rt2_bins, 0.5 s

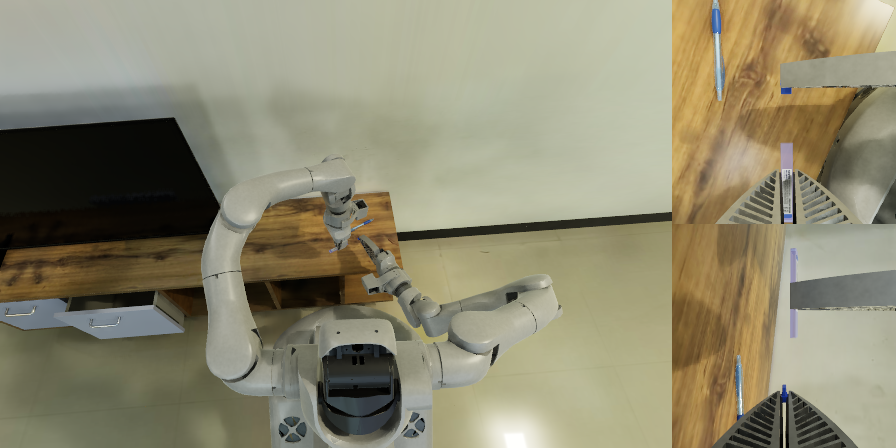R 500 -67 93, 88 42 -22, 20 11 97, 3. L 469 19 112, 0 1 -100, -90 -43 -1, 9. Camera -138 27 1264, 52 0 -86, -4 -100 -2

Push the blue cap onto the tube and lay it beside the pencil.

0 129 130 133 138 110 129 255 133 119 128 128 128 128 247
